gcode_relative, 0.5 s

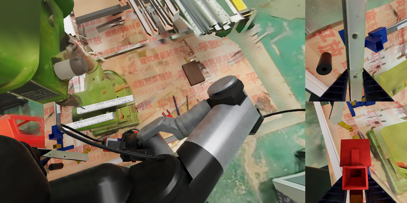R 167 -30 97, 20 66 -72, 94 -34 -5, 31. L 237 301 104, 34 -8 -94, 86 -37 35, 31. Camera 74 -247 843, 31 1 -95, -31 -94 -11

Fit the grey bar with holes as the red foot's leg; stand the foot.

T1 G91 G1 X-10.2 Y60.5 Z0.3 A-6.3 B1.7 C10.0 S0.0
T2 G91 G1 X-39.1 Y26.5 Z0.6 A4.5 B13.0 C12.2 S0.0
